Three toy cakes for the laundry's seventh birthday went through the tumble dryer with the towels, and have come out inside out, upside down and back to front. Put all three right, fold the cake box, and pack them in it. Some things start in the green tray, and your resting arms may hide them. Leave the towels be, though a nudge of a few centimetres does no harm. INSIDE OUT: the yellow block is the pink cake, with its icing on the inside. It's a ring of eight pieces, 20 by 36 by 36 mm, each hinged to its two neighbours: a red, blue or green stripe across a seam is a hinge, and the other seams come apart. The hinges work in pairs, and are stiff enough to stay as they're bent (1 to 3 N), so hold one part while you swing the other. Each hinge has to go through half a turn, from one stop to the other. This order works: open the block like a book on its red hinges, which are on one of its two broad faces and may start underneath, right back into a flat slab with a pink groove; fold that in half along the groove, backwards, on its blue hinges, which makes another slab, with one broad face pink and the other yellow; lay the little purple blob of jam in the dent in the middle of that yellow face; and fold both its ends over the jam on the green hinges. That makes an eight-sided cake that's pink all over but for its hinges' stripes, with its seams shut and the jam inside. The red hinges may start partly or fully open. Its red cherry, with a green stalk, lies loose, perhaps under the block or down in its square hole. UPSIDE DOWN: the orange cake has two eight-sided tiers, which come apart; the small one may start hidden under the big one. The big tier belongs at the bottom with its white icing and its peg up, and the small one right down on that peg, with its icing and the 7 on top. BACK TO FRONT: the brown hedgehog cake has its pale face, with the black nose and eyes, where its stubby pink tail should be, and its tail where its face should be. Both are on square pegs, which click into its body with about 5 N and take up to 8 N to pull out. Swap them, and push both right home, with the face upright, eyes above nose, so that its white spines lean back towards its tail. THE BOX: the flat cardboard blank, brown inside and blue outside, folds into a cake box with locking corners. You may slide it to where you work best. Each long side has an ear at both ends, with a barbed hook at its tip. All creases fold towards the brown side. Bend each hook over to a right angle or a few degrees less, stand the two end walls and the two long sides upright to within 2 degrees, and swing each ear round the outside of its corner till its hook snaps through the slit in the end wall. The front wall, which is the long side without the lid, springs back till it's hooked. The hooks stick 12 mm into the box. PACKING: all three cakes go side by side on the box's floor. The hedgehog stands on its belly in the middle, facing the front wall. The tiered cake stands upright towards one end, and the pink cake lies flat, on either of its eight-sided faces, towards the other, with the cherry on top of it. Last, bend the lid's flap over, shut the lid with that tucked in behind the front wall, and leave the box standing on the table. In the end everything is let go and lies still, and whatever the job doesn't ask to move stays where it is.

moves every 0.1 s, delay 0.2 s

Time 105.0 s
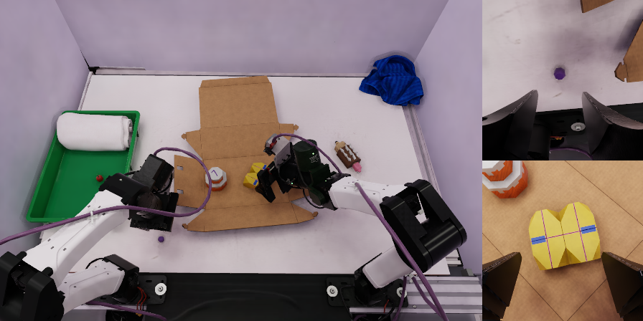C559 R519723372432553551563505578092 L447721333504597524598500482050

R488471514513496508500
R489472513513497508500
R489473513512497507500
R489473513512497507500
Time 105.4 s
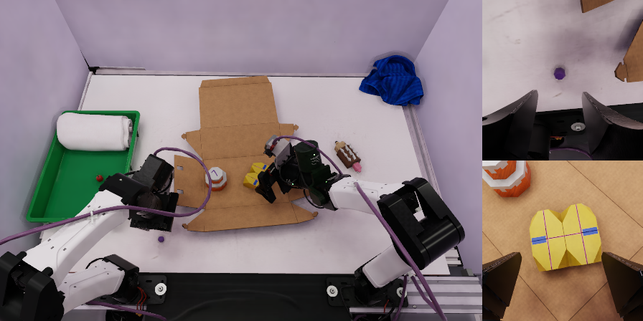C559 R518723372430551550560504580092 L447721333504597524598500482050

R490473513512497507500
R490473513512497507500
R490473513511497507500
R489473513511498508500
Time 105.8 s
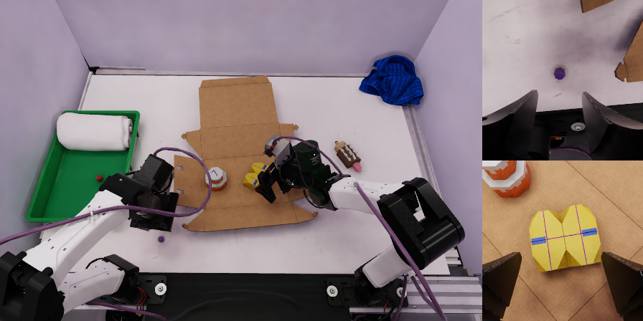C559 R518723372430550550560504580092 L447721333504597524598500482050

R490473513511498508500
R490473513511498508500
R490473513511498508500
R490473513511498508500
R490473513511498508500
R490475512511498507500
R492478511510498506500
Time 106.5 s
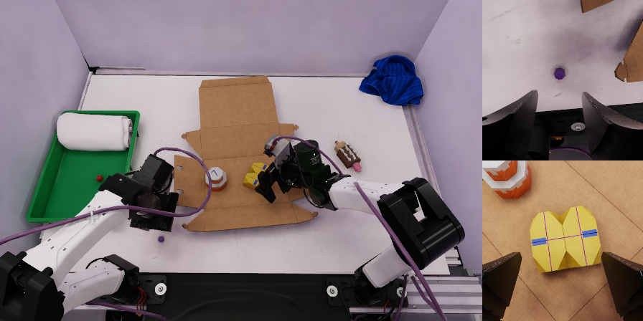C559 R518722372429549550560503580092 L447721333504597524598500482050

R493481509508499505500
R495484507507499504500
R496485507506500503500
R496486506506500503500
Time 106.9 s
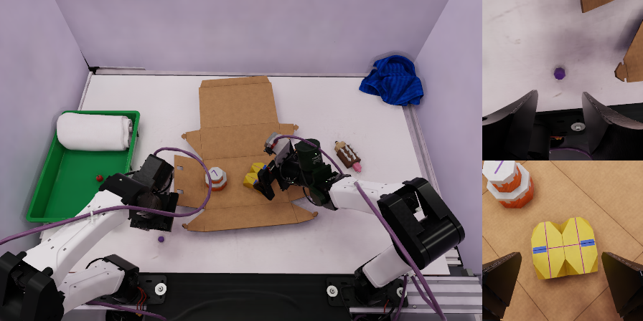C559 R516720374427545551558502581092 L447721333504597524598500482050

R496487506506500503500
R496487506506500503500
R496487506506500503500
R497487506505500502500
R497488506505500502500
